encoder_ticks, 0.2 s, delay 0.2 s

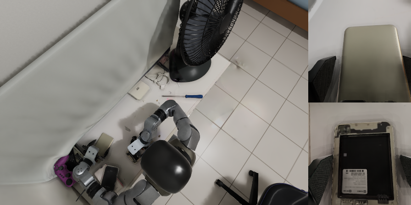R joints -57 -31 52 -34 86 69 -21, 145 65 16, -1 66 -75, 99 -11 -10, 81. L joints -38 58 -24 28 -24 -4 -74, 312 165 13, 23 -76 -60, -97 -22 -10, 82. Camera 86 -10 884, 18 -21 -96, -76 -65 0
1400,1691,2640,1656,3025,2839,1811,81,1616,2704,1781,2365,1779,1998,1209,82

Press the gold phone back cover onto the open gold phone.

1421,1704,2677,1608,2997,2845,1733,82,1561,2671,1751,2461,1786,2025,1147,82
